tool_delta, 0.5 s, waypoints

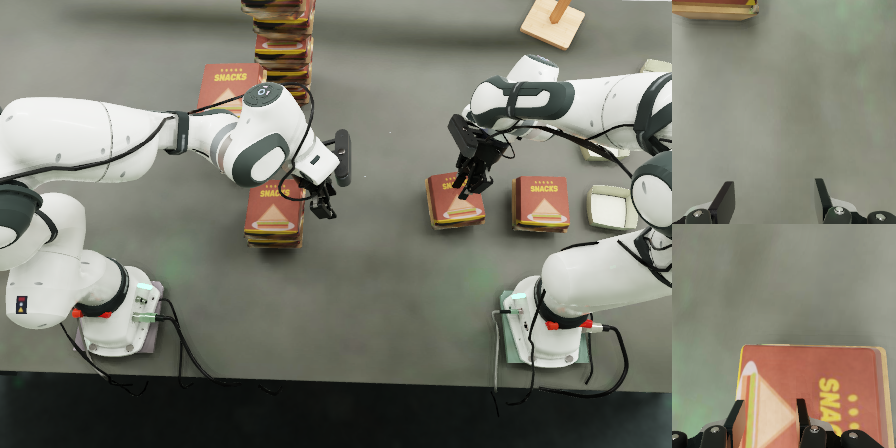R 309 1109 475, -30 84 -44, -17 41 90, 40. L -12 1024 403, 33 92 -21, 0 -22 -98, 60. Camera 1242, 0 94 33, 100 0 0

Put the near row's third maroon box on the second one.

R413490469502498495499 L587457574508498499499
